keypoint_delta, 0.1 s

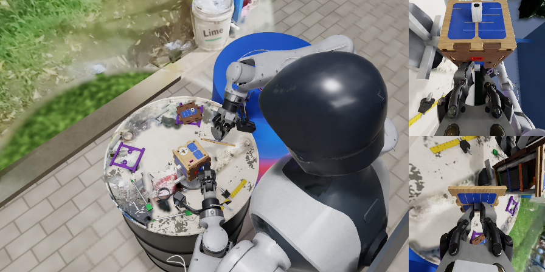R 55 1090 651, -33 69 -65, -81 -55 -18, 12. L 11 1060 508, -10 1 99, -1 -100 1, 12. Camera 1192, 0 86 52, 100 0 0

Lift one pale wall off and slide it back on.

R508509500467465480485481496 L500500500500511500499488500
